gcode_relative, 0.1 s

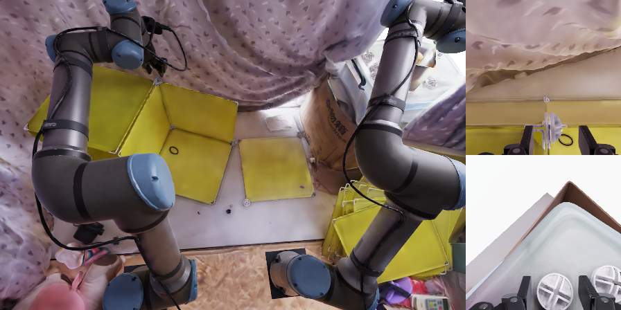R 702 -783 555, 31 -41 -86, -74 -67 6, 49. L 751 194 412, 19 -7 -98, -36 -93 0, 46. Camera 64 -7 1098, 41 -8 -91, -9 -99 5

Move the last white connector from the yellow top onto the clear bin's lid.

T1 G91 G1 X-1.1 Y1.8 Z7.9 A0.0 B0.0 C0.0 S48.8
T2 G91 G1 X0.0 Y0.0 Z0.0 A0.0 B0.0 C0.0 S46.3
